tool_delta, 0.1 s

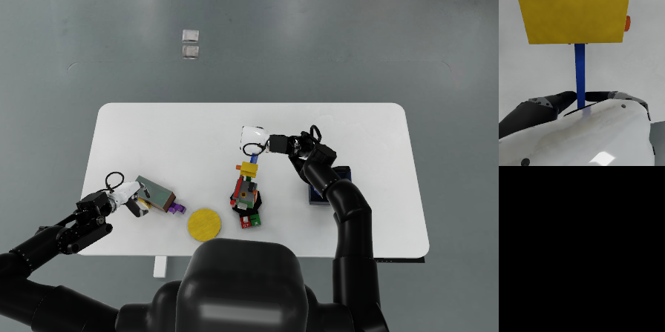R 1 1091 535, 4 98 20, -97 -1 26, 7, tips -20 121 198, -21 156 219, -32 110 174, -53 115 167, -72 125 156. L -338 1081 338, 57 81 -15, -10 24 97, 47, tips 30 108 190, 32 189 199, 39 126 149, 60 131 142, 82 135 135. Camera 1221, -2 92 40, 100 2 0

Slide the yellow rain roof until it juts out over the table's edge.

R500500500500500500493t500500500i500499500m500500500r500500500 L512502490499496497505t500500500i500500500
